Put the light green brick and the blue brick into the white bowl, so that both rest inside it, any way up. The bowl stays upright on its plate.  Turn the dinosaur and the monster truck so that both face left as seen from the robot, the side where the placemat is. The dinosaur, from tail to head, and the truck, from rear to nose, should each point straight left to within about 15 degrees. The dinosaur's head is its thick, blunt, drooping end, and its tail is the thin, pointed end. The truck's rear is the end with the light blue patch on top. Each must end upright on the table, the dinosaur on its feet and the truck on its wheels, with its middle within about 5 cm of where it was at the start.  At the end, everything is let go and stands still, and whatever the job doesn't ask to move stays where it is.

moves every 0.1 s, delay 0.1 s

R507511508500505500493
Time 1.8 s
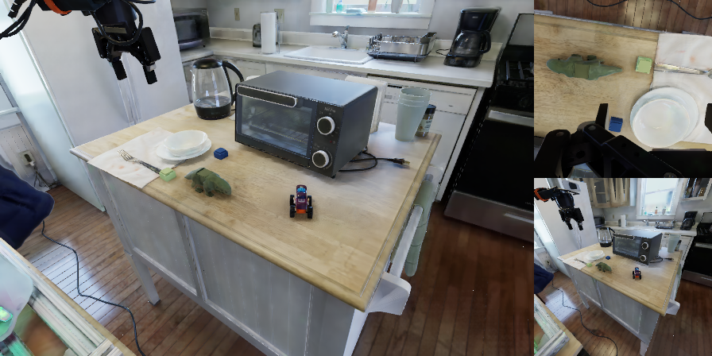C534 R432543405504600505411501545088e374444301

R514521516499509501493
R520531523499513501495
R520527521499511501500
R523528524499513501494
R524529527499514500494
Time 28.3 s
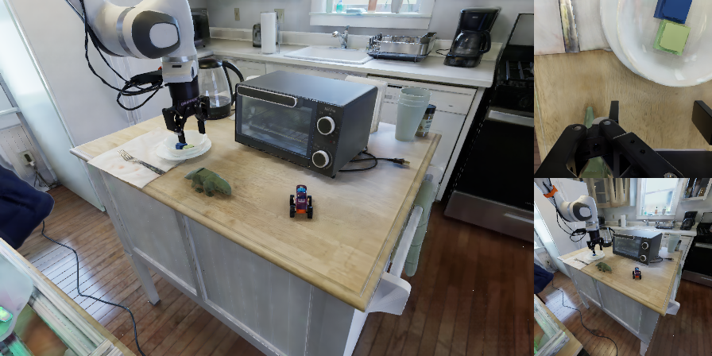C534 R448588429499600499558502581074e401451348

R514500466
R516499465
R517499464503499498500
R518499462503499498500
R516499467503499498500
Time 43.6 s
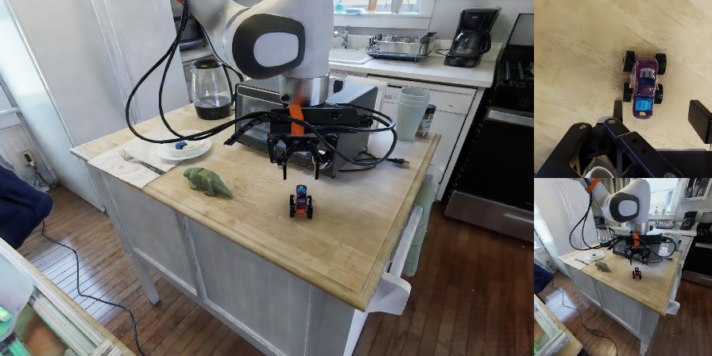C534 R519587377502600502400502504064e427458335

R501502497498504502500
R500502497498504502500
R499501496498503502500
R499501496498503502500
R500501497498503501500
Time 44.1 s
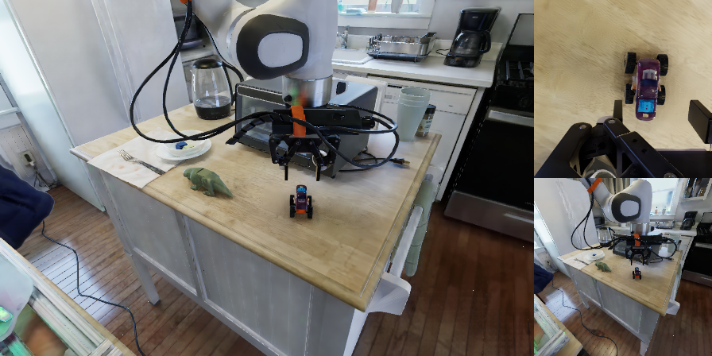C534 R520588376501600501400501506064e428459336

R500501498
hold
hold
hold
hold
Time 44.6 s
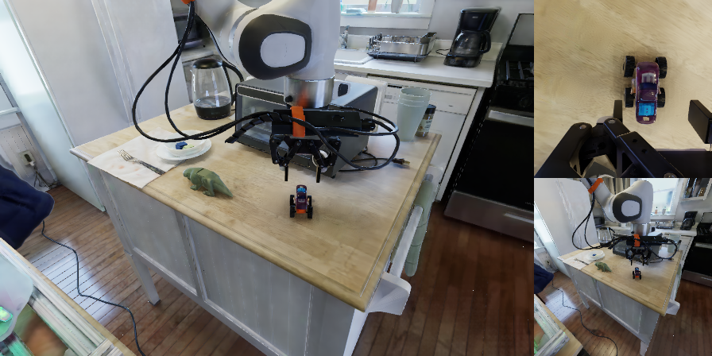C534 R520588376500600501400500509064e428459336

hold
hold
hold
hold
hold
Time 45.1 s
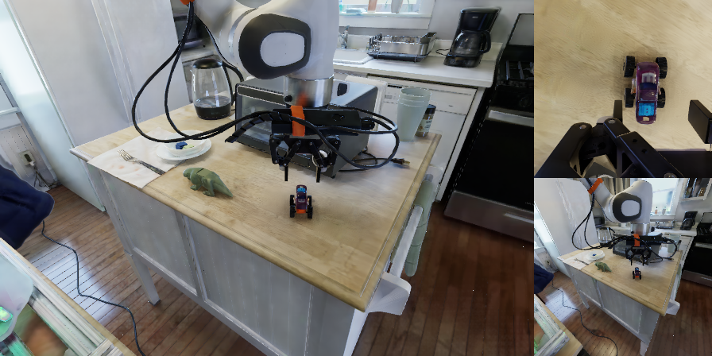C534 R520588376500600500400500509064e428459336

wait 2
R501515500
R503527500
R504537501
R507539502
R508529503
R508521503501501498460
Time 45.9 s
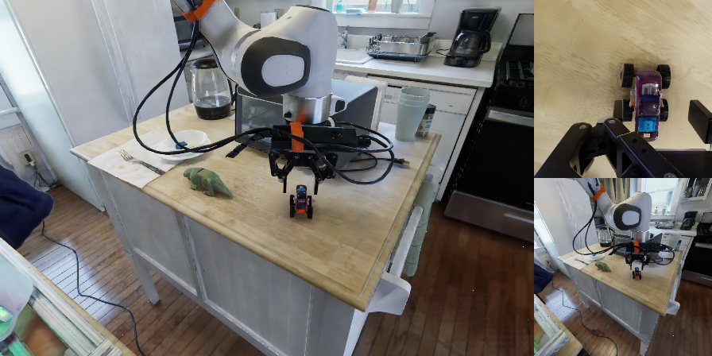C534 R519597375498600499400498509064e431462338

R508514503501501498460
R507508503502501498460
R507505502502500498460
R506503502502500498460
R505503502502500498466
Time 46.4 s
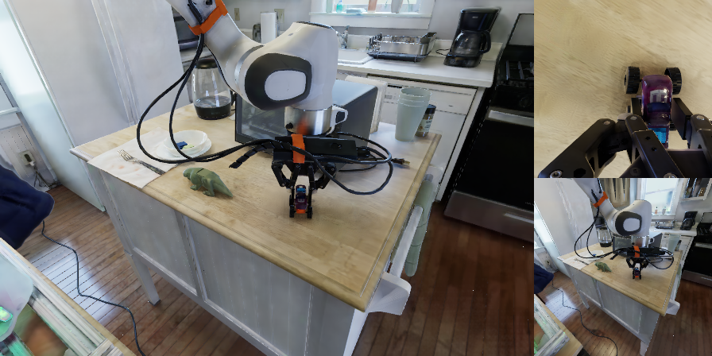C534 R520601375498600498400498509034e434465339

R505503502502500498467
R505503502502500498467
R504503501
R502503501
R501491500
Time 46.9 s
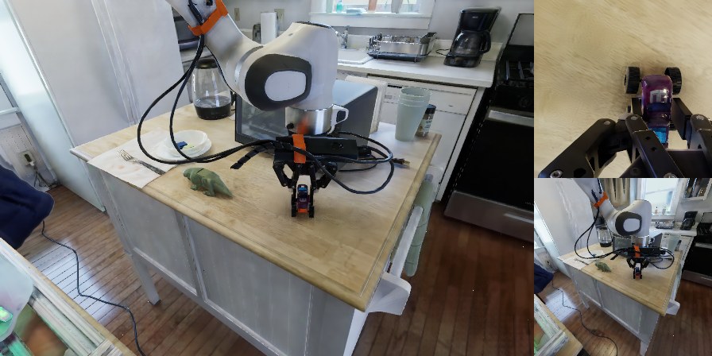C534 R521601376500600499400500509033e434465339

R500479500
R499479500
R497480501
R494484500
R493487499
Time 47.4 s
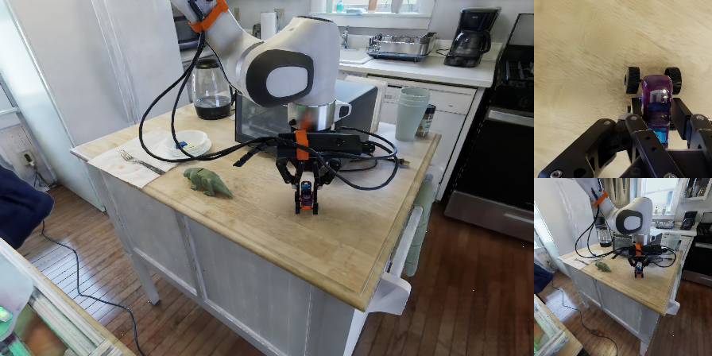C534 R523599376502600500400502509033e433464339

R492490499
R493493499
R494497500
R495500500
R496502500
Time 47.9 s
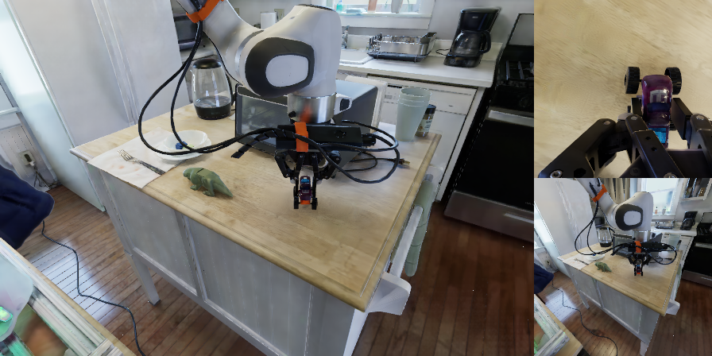C534 R522595376500600500400500510033e432463338

R498502499
hold
hold
hold
hold
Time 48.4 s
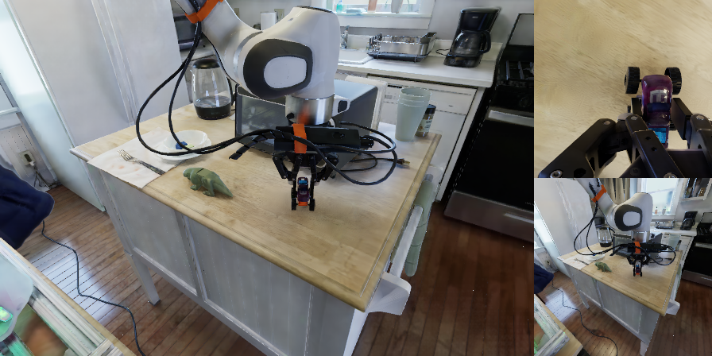C534 R521596376500600500400500509033e432463338

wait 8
R501501501500514500490
R501501501500528500490
R501501500499548500490
R501501499498562500490
R501501500498571500490
R500502501498575501490
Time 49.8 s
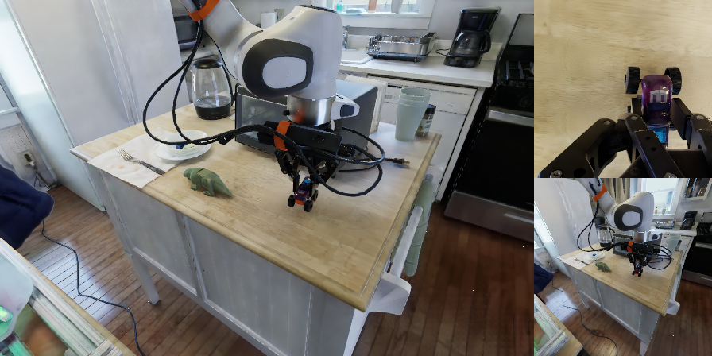C534 R521595376500600502416499554034e431462339

R499502500498577501490
R500503500497578501490
R500503499497578501490
R500504500497578502490
R500504500497568502490
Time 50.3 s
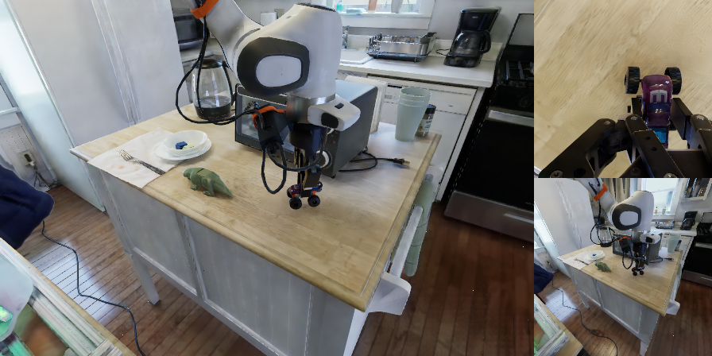C534 R521595376500600503498497600034e428462343

R500504499497559502490
R500509499497539502490
R499513499497523502490
R499516499497511501490
R500516499497506501490
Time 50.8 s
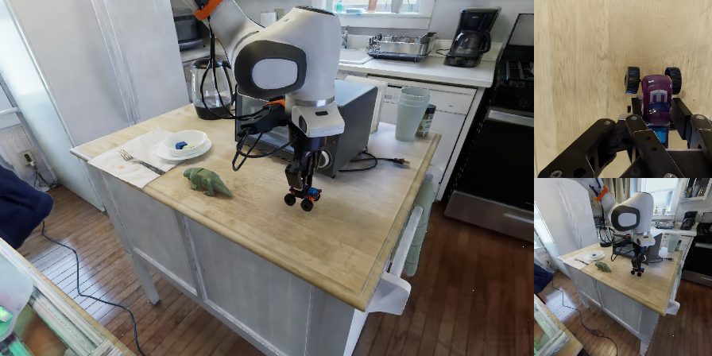C534 R521596376500600503552498585034e427463347

R501513500497504500490
R503512501497503500521
R503511502497503499521
R502509501498502499521
R500507501498502499515
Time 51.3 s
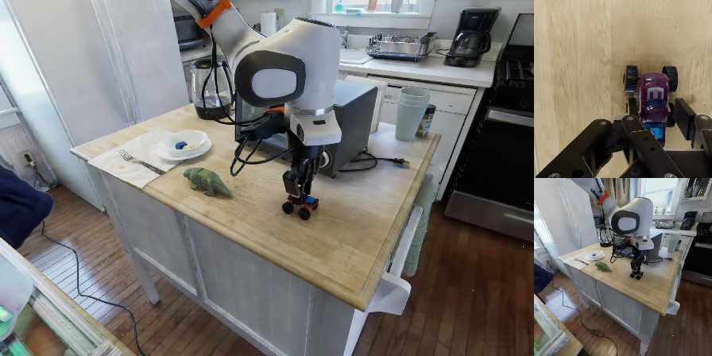C534 R520600375499600502555499584043e429465348

R499506501498502500506
R499505501
R500504502
R500504502
R500504502
R501504501
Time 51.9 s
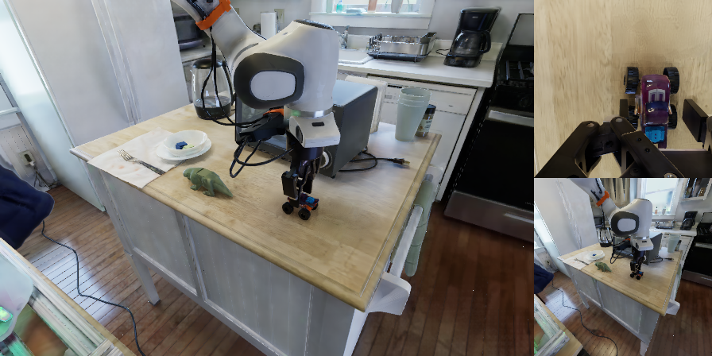C534 R520600375499600502555499583054e429465348

R501504500
R502502499
R503501499
R504499500
R504499501
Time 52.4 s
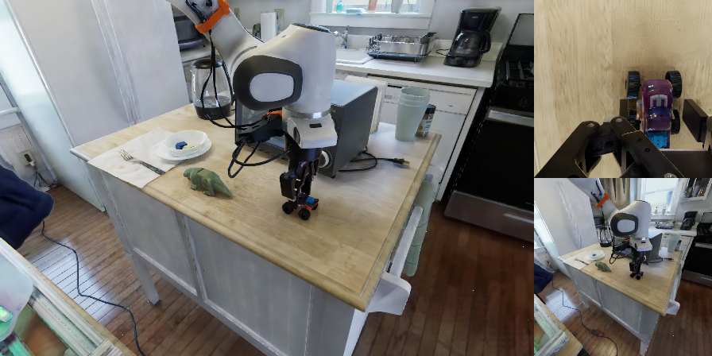C534 R519601375499600500556500583054e428465350

R503499501
hold
hold
hold
hold
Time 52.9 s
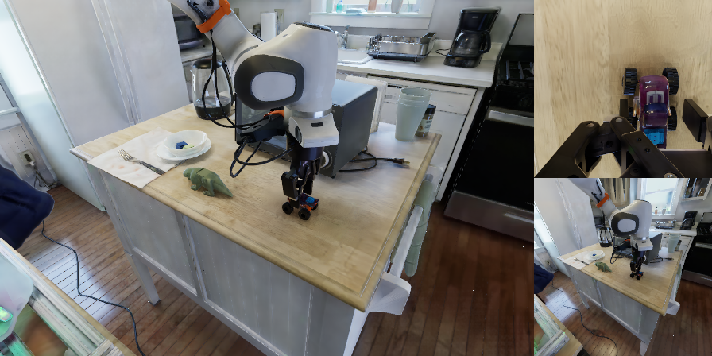C534 R520601375500600500556500583054e428465349

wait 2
R499476500
R499452500
R498429499500500500534
R494414499500500501534
R490433499501500501531
R488458498501500502522
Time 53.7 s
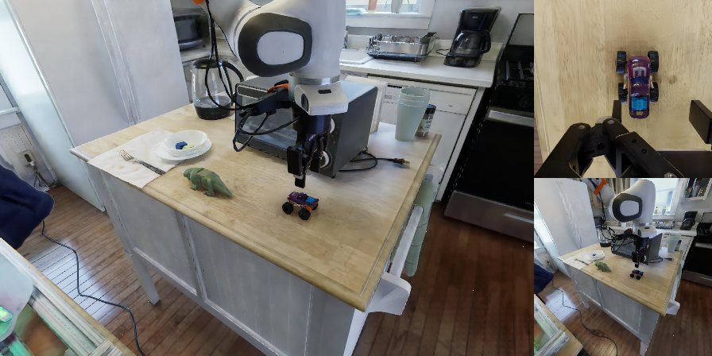C534 R523584376501600500556500583070e424461346

R488483496500500502513
R489498495499499502505
R490503495
R490502496
R492500497
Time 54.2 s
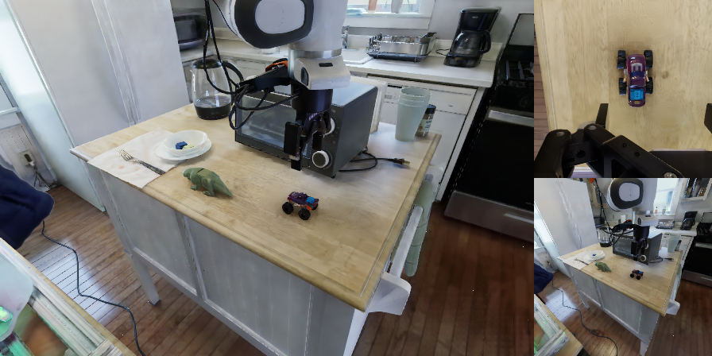C534 R522577376500600501556499583087e421457343

R494498498
R496497499
R497496499
R498496500
R499497500
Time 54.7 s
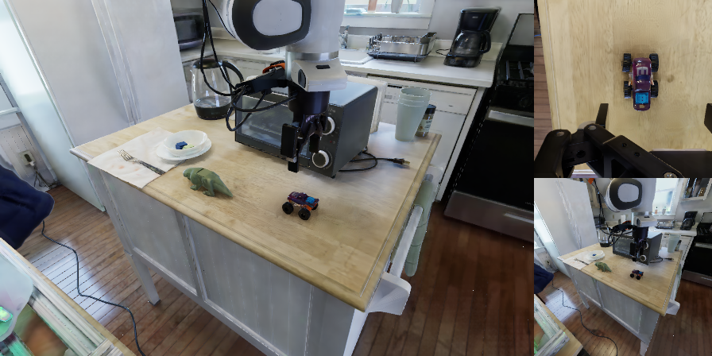C534 R520578375499600500556500583087e420457343

hold
hold
hold
hold
hold
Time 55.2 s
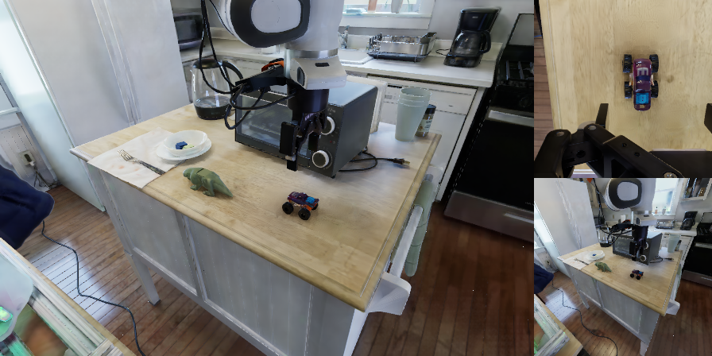C534 R520577375499600500556500583087e420456342

hold
hold
hold
hold
hold
